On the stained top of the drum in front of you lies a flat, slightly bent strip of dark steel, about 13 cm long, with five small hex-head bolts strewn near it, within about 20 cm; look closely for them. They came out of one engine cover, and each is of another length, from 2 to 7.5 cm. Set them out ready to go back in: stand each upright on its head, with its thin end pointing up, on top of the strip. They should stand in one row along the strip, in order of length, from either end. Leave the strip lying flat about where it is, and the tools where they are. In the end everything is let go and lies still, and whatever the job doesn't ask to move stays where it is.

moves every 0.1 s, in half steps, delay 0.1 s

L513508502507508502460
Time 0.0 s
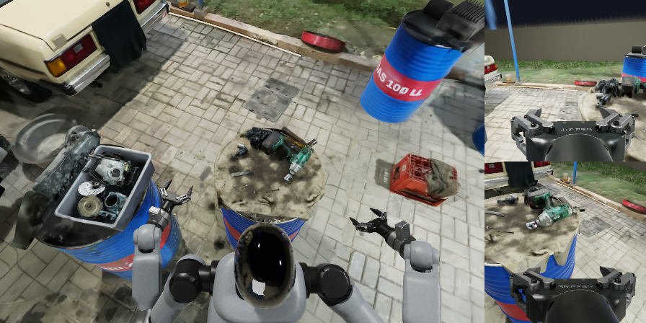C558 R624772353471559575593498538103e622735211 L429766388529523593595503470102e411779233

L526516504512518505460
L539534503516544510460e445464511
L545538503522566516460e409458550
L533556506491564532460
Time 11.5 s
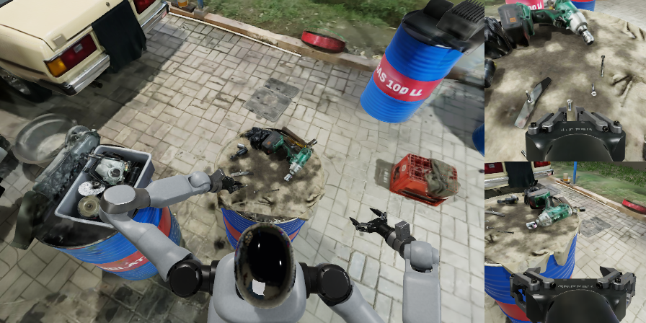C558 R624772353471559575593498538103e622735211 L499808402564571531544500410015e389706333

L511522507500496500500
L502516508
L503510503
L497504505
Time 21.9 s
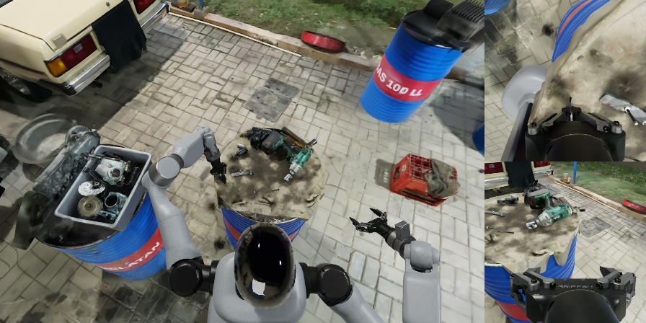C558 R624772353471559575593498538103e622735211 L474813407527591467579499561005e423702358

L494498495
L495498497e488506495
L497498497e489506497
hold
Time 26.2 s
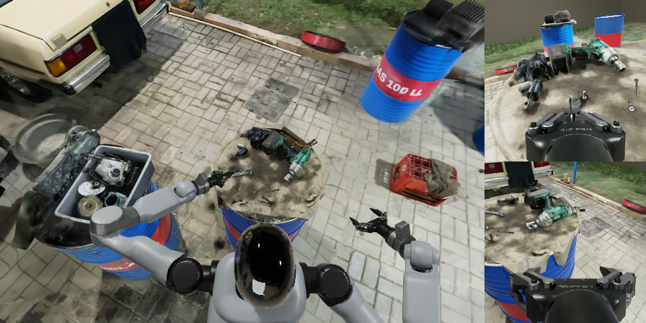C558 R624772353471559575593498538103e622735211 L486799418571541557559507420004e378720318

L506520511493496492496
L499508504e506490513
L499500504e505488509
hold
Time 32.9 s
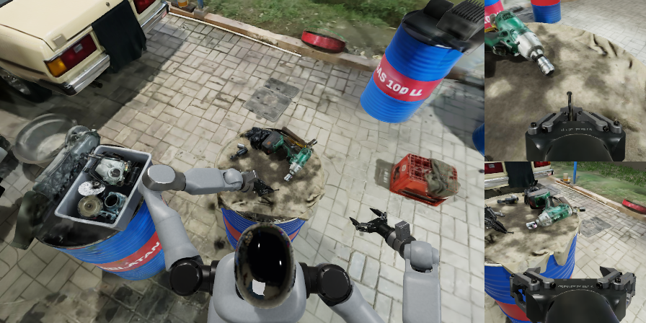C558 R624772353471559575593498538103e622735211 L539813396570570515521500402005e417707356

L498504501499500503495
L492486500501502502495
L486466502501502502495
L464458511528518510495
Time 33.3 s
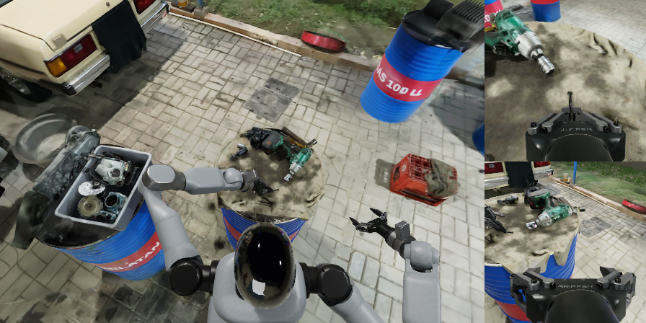C558 R624772353471559575593498538103e622735211 L537811397569571515521501402005e416704355

L447462519554534519495
L438476515567544525495
L439484513570550528495
L438486511568552531495
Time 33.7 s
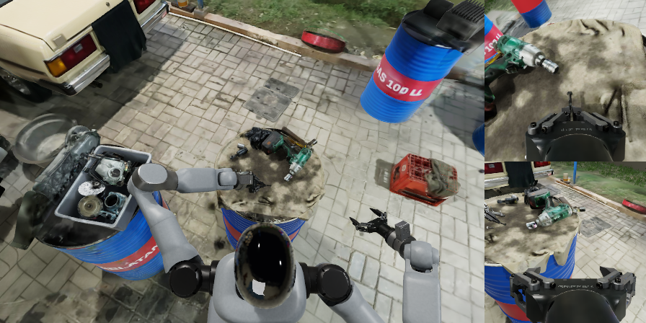C558 R624772353471559575593498538103e622735211 L526806402564572527493541409005e413695351

L437486513567554533495
L437486513566556536495
L435488514564556536495e494456475
L435488514561556540495e499458475
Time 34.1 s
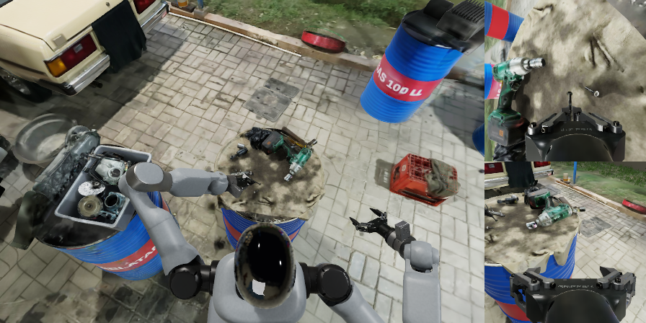C558 R624772353471559575593498538103e622735211 L511803406559571540443571459005e413683345

L432490517559556542495
L435486519558558545495
L431488520557556547495
L431486522555556548495
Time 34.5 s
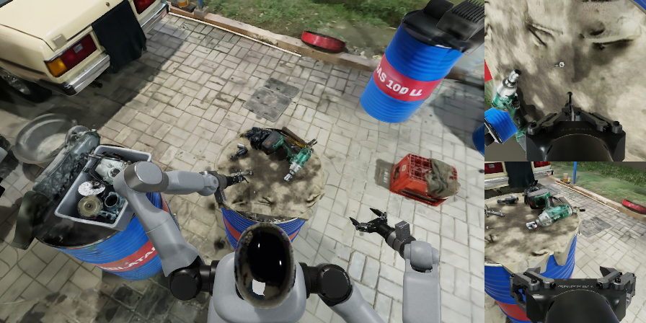C558 R624772353471559575593498538103e622735211 L499801410555570546418557511005e416674342

L431488520554556550495
L430490524549552550495
L430492524547546548495e542470495
L453502530530526530495e518496505
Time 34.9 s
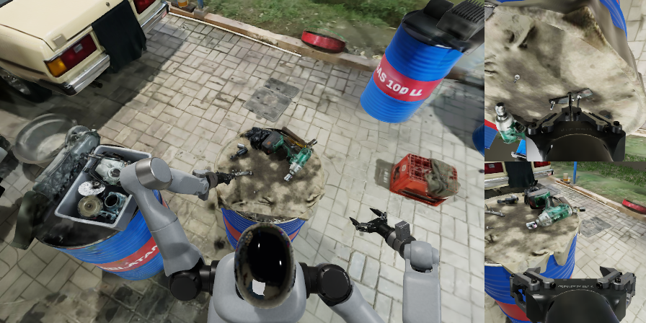C558 R624772353471559575593498538103e622735211 L485800414549570552420512559005e425666341

L478512530512508511495
L496510520
L499500511
L503496503
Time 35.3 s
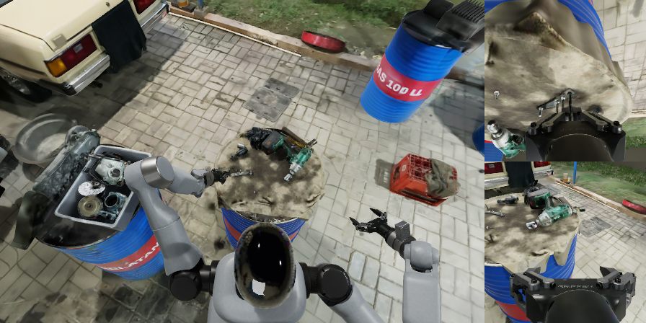C558 R624772353471559575593498538103e622735211 L480802418547570554425499566005e427666342

L503498501
L503498501
L503498501
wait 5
L507504508500500500505
L514510517
L512514517
L506512513
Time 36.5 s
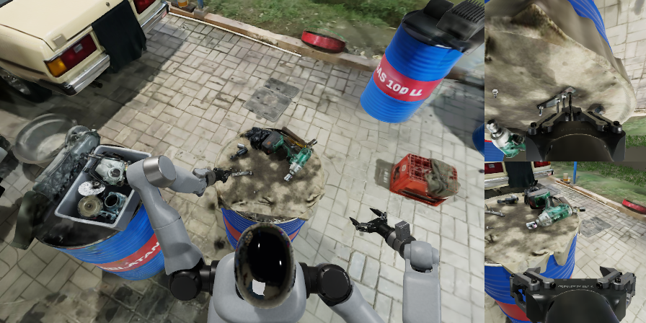C558 R624772353471559575593498538103e622735211 L483802420547570554425499566005e428667343

L500510506e484514503
L499506503e479512500
L498504501500500500514
L500502500500500500511
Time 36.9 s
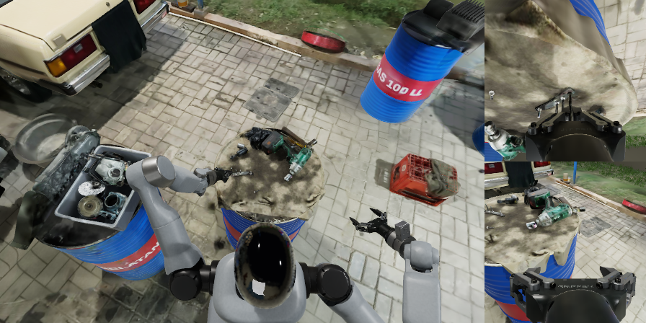C558 R624772353471559575593498538103e622735211 L483804421547570554425499566006e426670345

L498502501500500500508
hold
hold
hold
R485504507500498500460 L491492492
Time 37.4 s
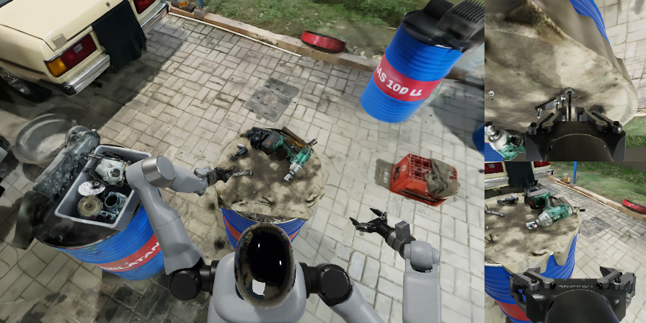C558 R624772353471559575593498538103e623735212 L483804421547570554425499566015e426669344

R473508513500496500460 L485482486
R435516527499478496460e539464530 L470460470499510498500
R409522537496464495460e565450555 L459446456501520496500
R387534542494454494460 L440432456505530494500
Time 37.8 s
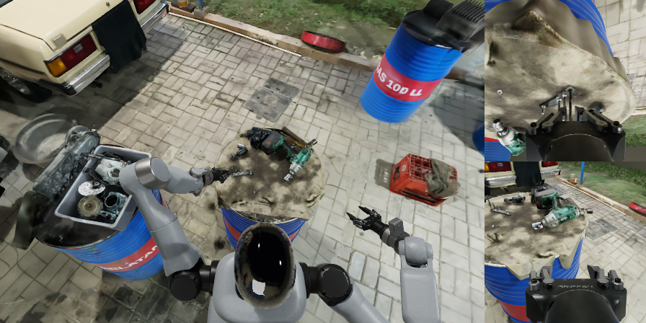C558 R616774357465560572589496546056e627733216 L480799417551569552429500570015e422666339

R382534545496450493467 L436426451505538494500e420480418
R380536546496448493482 L432430463505532496500e423488422
R383534547496448493493 L439434473507526496500
R385536547495448491500 L458452480503514497500
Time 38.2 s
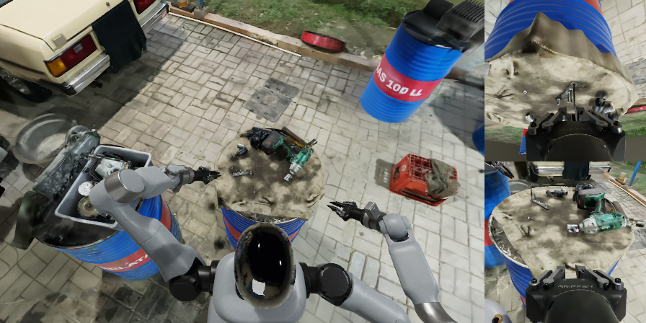C558 R593781366446564555567494574018e643726237 L468785406565565538449500586015e409662325

R385536547495448491500 L468468491
R384536545495448491500 L487484493e480500475
R387536546495450491500 L497496497e480506483
R387536548495450491500 L503498497
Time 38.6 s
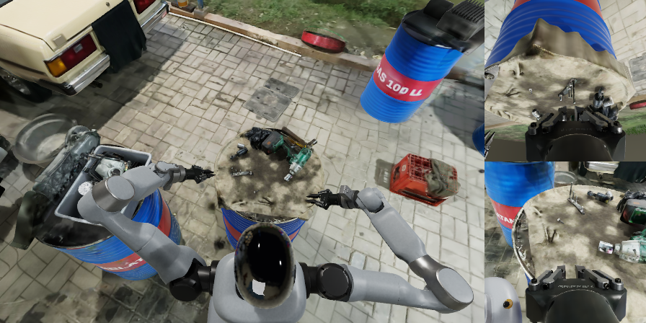C558 R566788376433569527532493595017e651721277 L463780404567565537452500588015e404661318

R387536548495448491500 L504498499
R388536550495448491500
R388536552495450491500
R389536554496452493500
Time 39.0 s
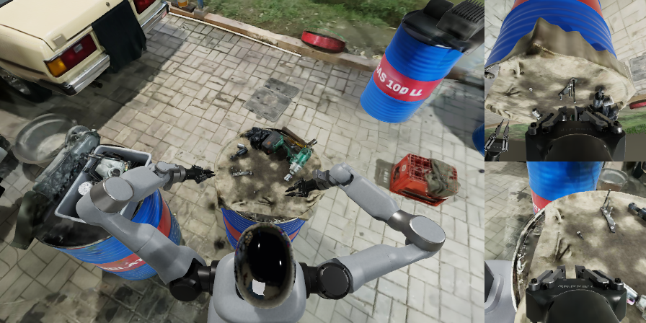C558 R543795385432574499495496600017e643717315 L463780404567565537452500588015e403662317

R389536554496452493500 Le487506493
R400538550498456492500 Le487508492
R409540550498462492500e368500621
R442538535499480496500e410498572
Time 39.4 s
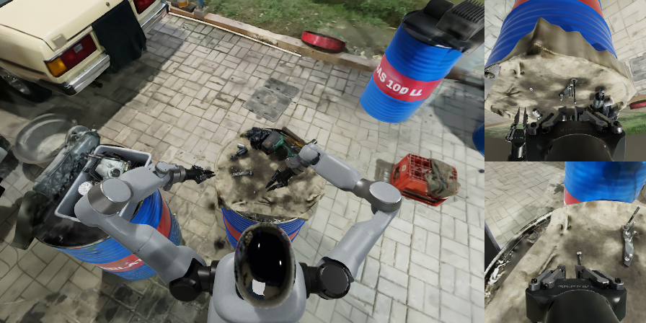C558 R523801393439576476463499593017e623718342 L463780404567565537452500588015e402662317

R471536522501494497500
R497522511
R499510503
hold
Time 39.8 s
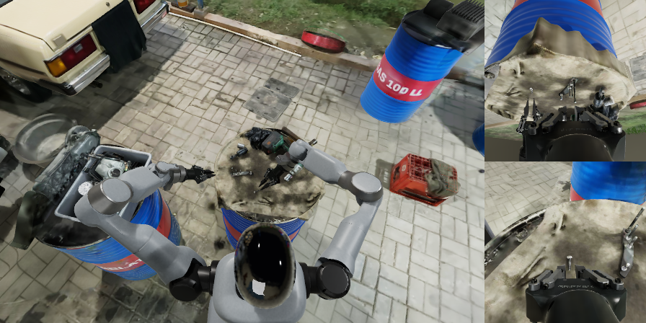C558 R519806396441577475460499592017e614719349 L463780404567565537452500588015e402662317

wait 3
R487512493
R474522489
R474526485
R484524488
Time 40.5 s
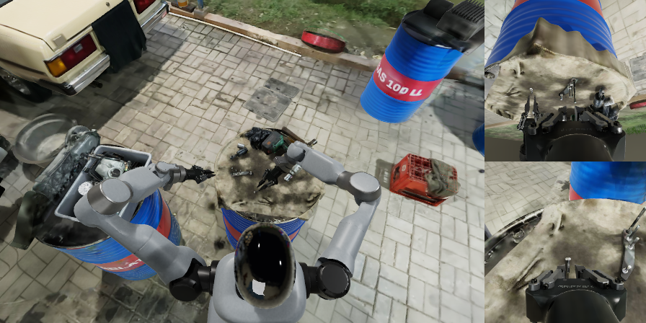C558 R515809395441577475460499592017e613719350 L463780404567565537452500588015e402662317

R496518495e488488508
R499514496e488482508
R503506501
hold
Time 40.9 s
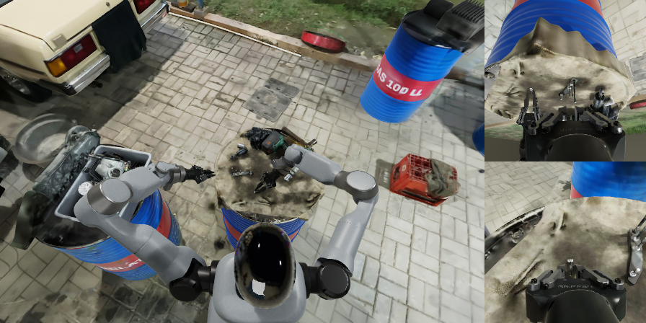C558 R515812394441576475460499592017e611718351 L463780404567565537452500588015e402662317

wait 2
R501502502
R501504502
R503506501499502498483
R502506499499500498483
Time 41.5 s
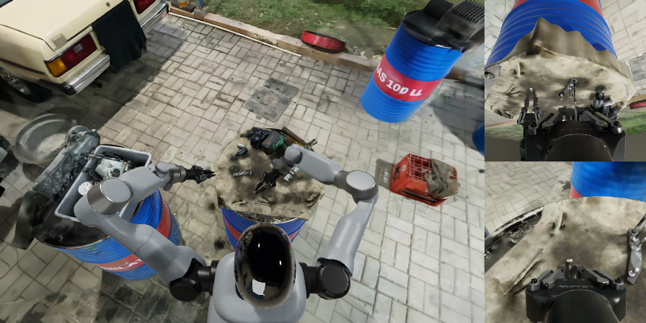C558 R514812394441577475461499592010e610718352 L463780404567565537452500588015e402662317

R502504499499500498491e491484505
Re491482505
R502484499
R500466500
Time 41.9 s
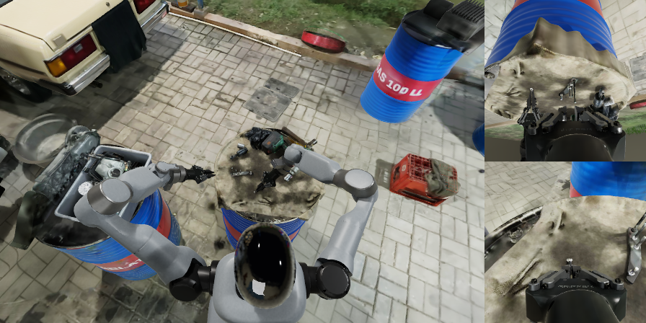C558 R515812394442577475461500592004e609714352 L463780404567565537452500588015e402662317

R488460516527482487497
R477464533552464473497
R464468526563454466497
R469482520566452463497
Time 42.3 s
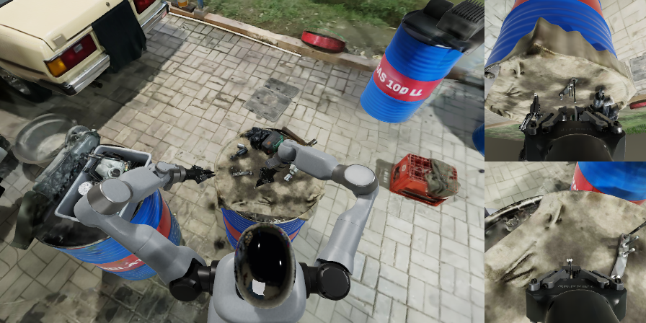C558 R513807401460591492442481580004e603703353 L463780404567565537452500588015e402662317

R473488515566450463497
R473490513565450461497
R476492512565450461497
R478494509565450459497e428456504
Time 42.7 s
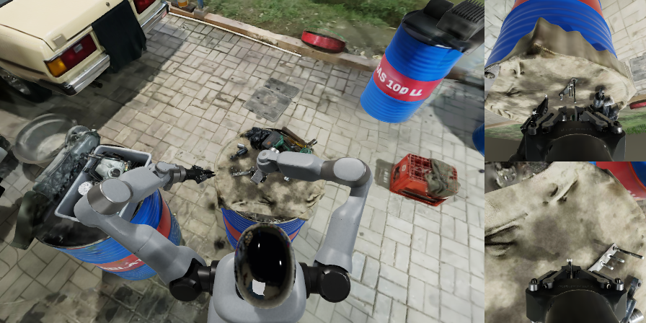C558 R509806408481595526417470547004e592690354 L463780404567565537452500588015e402662317

R480496509565452459497e425474507
R477500505563454461497
R480502510561454460497
R485506519558456459497e434540523
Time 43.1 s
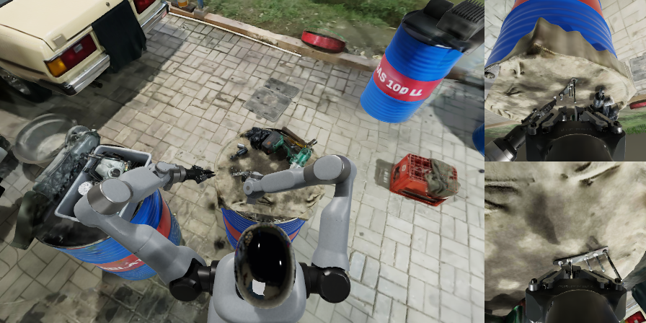C558 R504803414489575566401483503004e576685356 L463780404567565537452500588015e402662317

R495518523535474472497e484566528
R501536516513492489497e503564524
R505522515
R511508507
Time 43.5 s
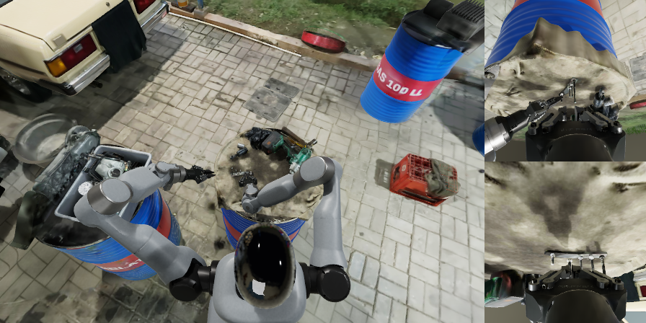C558 R501806418487560579401500484005e569693359 L463780404567565537452500588015e402662317

R511502503
R511502501
R511502501
R511502501
R506500500
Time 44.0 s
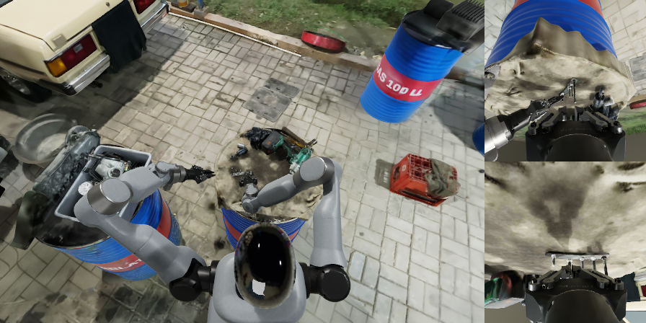C558 R502806419487559579401500485005e569694360 L463780404567565537452500588015e402662317

hold
hold
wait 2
R498506507500500500505
R497512516
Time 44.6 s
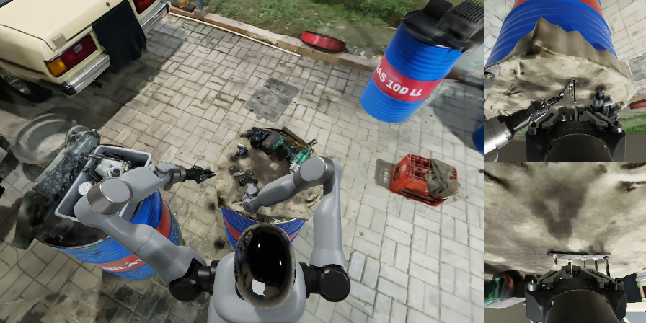C558 R503806419488560579401500485005e570694360 L463780404567565537452500588015e402662317

R495514516e524540509
R495514512e533548511
R499514504
R499508503
